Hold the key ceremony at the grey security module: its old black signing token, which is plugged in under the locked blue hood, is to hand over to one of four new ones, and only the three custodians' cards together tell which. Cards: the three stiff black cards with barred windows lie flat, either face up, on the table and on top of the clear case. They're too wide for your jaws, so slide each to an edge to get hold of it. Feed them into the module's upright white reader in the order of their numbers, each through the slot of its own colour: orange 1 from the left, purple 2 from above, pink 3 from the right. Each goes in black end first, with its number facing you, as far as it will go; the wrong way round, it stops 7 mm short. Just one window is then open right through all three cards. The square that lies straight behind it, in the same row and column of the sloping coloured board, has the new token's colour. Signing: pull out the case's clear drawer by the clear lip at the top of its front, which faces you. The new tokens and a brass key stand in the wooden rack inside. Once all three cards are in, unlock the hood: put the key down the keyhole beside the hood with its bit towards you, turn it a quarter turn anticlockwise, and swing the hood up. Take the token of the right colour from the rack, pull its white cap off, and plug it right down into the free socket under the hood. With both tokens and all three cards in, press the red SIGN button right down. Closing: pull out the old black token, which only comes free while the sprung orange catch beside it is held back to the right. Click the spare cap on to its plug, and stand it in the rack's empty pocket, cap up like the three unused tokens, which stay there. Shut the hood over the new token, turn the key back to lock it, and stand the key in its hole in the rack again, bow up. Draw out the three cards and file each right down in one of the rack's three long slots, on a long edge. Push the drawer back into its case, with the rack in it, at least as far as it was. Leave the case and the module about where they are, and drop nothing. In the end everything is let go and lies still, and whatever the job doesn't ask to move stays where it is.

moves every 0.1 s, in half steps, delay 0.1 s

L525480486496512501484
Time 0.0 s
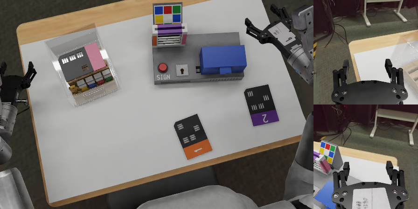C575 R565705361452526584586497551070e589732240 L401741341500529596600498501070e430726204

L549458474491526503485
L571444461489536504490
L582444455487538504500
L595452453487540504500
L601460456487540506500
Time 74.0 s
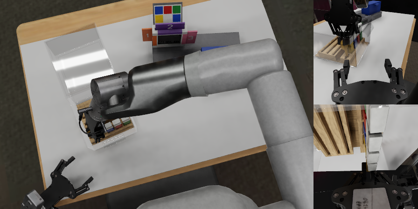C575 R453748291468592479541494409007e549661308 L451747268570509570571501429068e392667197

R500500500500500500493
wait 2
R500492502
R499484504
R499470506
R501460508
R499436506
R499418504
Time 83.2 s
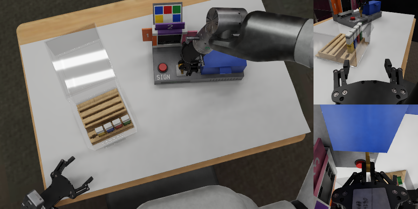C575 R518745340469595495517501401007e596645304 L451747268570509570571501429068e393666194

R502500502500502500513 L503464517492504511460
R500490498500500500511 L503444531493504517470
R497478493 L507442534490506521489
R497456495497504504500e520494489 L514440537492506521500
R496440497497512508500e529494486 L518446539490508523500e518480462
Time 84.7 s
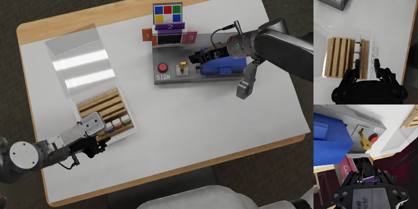C575 R527731341439577518427454450019e627658282 L469731291550581532550504413027e392663207

R534500477470560532500e551530425 L545508546480512537500
R537502474470560536500 L541512545480510537500
R541502472470558536500 L534514538482508534500
R541506470469554538500 L529514533485506530500
R542508468469552539500 L520514526488502524500
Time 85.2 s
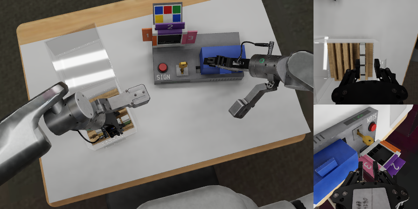C575 R537731336431563535434425505019e638662263 L477735300523596513543501410027e399660242

R546512467469550541500 L513512520492502521500e553434570
R546514467468548543500 L500504514498500514500
R548518465466548545500 L498500510
R546520467466546549500 L497500504e508468503
R548522467463544551500 Le510460504
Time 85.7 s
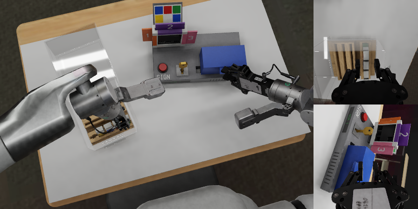C575 R548733329426545551482415549019e642661248 L479736301515598508542501409027e407651254

R543528471463540553500 L495498505
R540528476463538555500e498488510 L499498504
R534534481460536556500e496494534 Le512468502
R525536484460532556500 Le514458502
R511538492460530556500 L493498505
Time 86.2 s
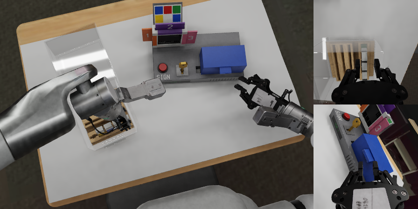C575 R558738325428525564542442570019e641661249 L479736302515599509542502409027e409644254

R502538502460530556500 L495498503
R486536512463528553500 Le514468502
R479534517466526549500 Le518460503
R475526516473520538500 L495498505
R475522514479514529500e485534532
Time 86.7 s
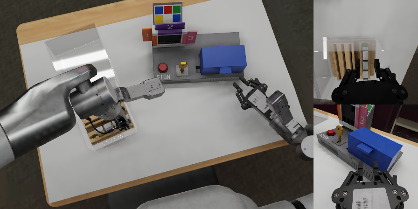C575 R556745330437514577577495564019e637668264 L479736302514599509542502409027e412638255

R483512505489506514500e494522509
R494506499 Le510482502
Le510482502
L497500504
hold
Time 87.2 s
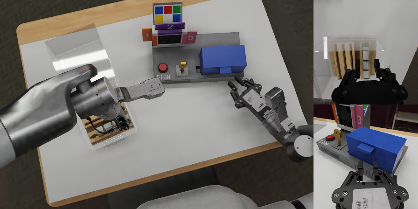C575 R555746330438514577578499563019e636671267 L479736302514599509542502409027e413636255

hold
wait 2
R489502508498500500487
R481504519500500500487
R474500524502500502491
R477502527 Le514474500
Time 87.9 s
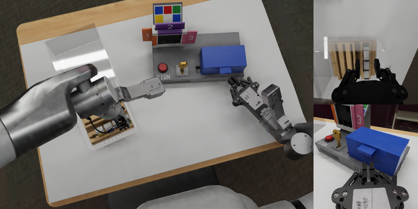C575 R552747334438514578578500562002e635672269 L479736302515599509542502409027e413635255

R480500523 Le516470501
R484498522498498500500 L493498503
R491488517492498499500
R498478514490500498500
R499464518476502498500 L500514500
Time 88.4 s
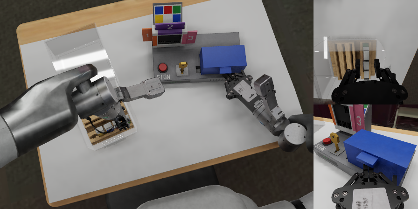C575 R549746337438519576578503563002e635671269 L479736302514599509542502409027e415633255

R498460526464500498500 L500528500e506508511
R499444540461502502500 L501540496e506516515
R500444549460502499505 L499540496
R499450553460502497505 L499534496
R499456555460502497505 L500528498
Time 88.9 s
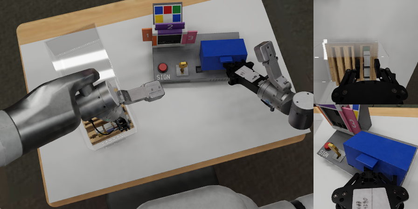C575 R548740344439550561578526556000e638664262 L479744302514599509542502409027e416635258

R500464559460502499506 L500524498
R500470563458500499506 L500524498
R498480562458500497505 L500516498
R499488565458502495505 L500508498e494516501
R498498562456502495505e451516585 Le492514499
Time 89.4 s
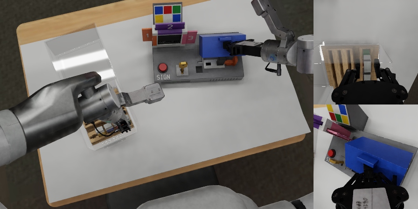C575 R548736355440572534579546540001e633664273 L479748303514599509542503409027e416638259

R498504561456500497505e439520589 L498504498
R498512550462502500505 L498504498
R498514546466502496505 L498504498
R499508528482500497505 L498504498
R499502516496502499505 L498504498
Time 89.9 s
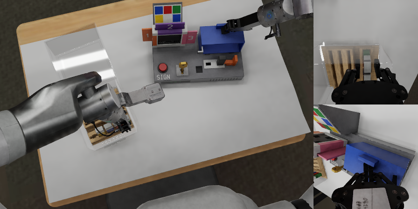C575 R547738366442581509580555524001e621666290 L479748303514599509542503409027e415639259

R504502503500502500505 L498504498
R504502501500500498505 L498504498
L498504498
L498504498
L498504498
L498504498
L498504498
L498504498
L498504498
L498504498
L498504498
R499488492500500500526 L498504498498500500472
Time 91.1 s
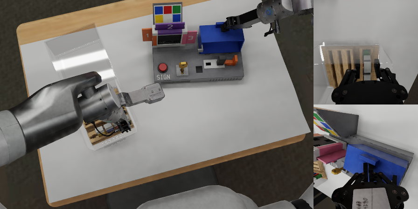C575 R547738366443581510581554524002e620666290 L479748303514599509542503409027e415639259

R501476482500500500526 L498504498498500500472
R487462465512492502518 L498502498500500500484
R475454453522482502500 L498502498500502500488
R455450440540466503500 L498504498500502500488
R444454434556456503500 L498504498500500502488
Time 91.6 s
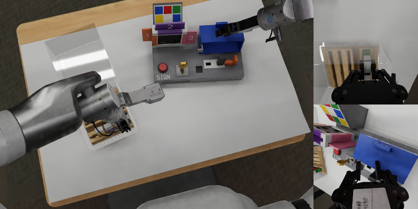C575 R543730358442580516577548543027e626664283 L479748303515598509542502409012e415639259

R445464428560452504500 L498488498
R451470429558452504500 L498472498
R458476436560454504500 L500448498
R463482441561454502500 L500436500
R469490444559456500500 L502418502
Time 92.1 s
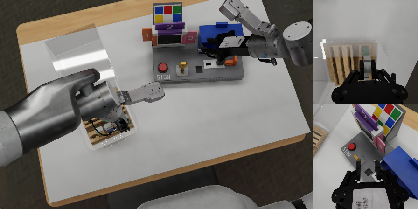C575 R531722344430564531547508588027e635664271 L479740302514599508542502409012e414635256

R470490450561458502500 L502406502
R473496455562458502500 L503412507504496490490
R477498458562460502500 L503426509505494481490
R480500460562464502500 L502454511506488466490e457500442
R482502465562466502500 L502474512505482456490e445528438
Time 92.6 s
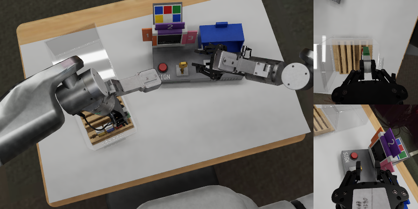C575 R524718334417542536512451586027e638664264 L480721303527595512545498411012e409630245

R481502466562466504500 L497488506498478449490
R483502471564468505500 L502492502493476442490
R483504471566470505500 L501494504488472435490
R481504470568470507500 L501494504483468430490
R478502472568472507500 L503498505479468430490e465584454
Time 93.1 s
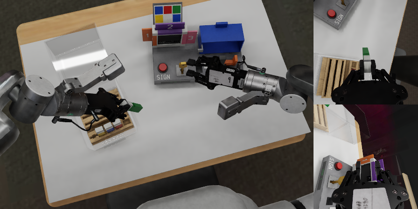C575 R519716326405514527496406533027e636667268 L482717305574565519554460426012e396645231

R478500474567476509500e486534526 L505500507479468430490e475580466
R474496475567478511500e482540525 L511498510478470427490
R472496475569480513500 L513500510478472427490
R468490474565482513500 L518500515481474432490
R466486474561484514500 L519500517484478435490
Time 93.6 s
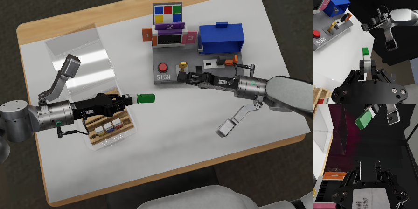C575 R512714319401492510505405470027e631674275 L486713310593512534530420447012e393661228

R469484479549488512500 L522500516490484448490
R472488483535490510500 L518504511492488462490e511558518
R485492491517494505500 L512500504497494479490e505536507
R494498499 L504502501499500492490
hold
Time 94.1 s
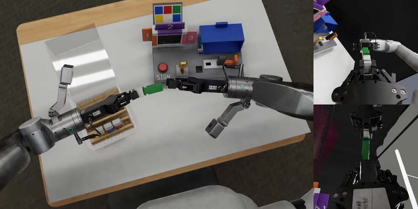C575 R507712316401485501513413452027e628678279 L489713312591492541514414452012e394670231

hold
hold
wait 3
R486500498
R473502493500502500500
R467500491
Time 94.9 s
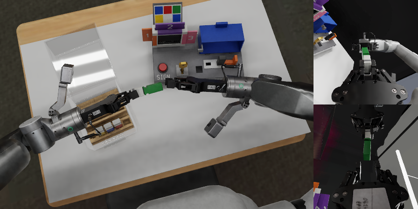C575 R505712316401486502511414451027e627679280 L489713312591492540513413452012e395670232

R471498489
R475496490
R475496490
R485496493
R494496497
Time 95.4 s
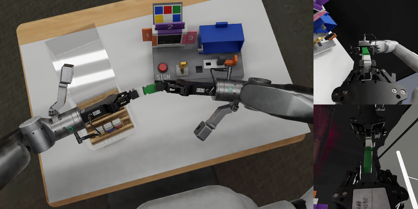C575 R499712314401485502512413451027e625680282 L489713312591492540513413452012e395670232

hold
hold
R498498498500502500472
R498498498500500500472
R500500498500500500483
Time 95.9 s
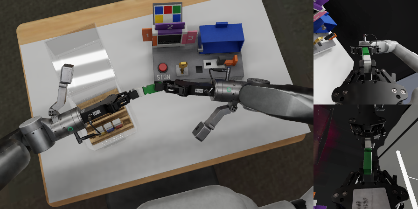C575 R499711314401485502512413451014e625681282 L489713312591492540513413452012e395670232

R502502500500500500487
R502502500500500500487
R502502502500500500487
hold
hold
hold
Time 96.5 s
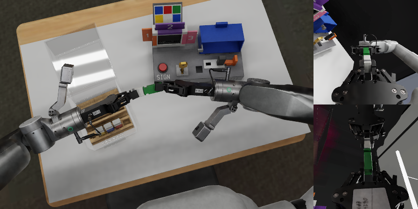C575 R499711314401485502512413451014e625680281 L489713312591492540513413452012e395670232

hold
R506502501 L494502497
R512502504 L490500496
R517502505 L483502495
R521502508 L479502494
R513500504 L486502498
R506500501 L494502501
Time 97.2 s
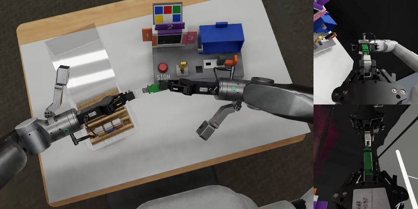C575 R502712315401485502512413451014e626679280 L486713311591491540513413452013e394670230

L498500500
hold
R523500506502500498490
R548500514
R548506528506500487490
R533512534512500478490
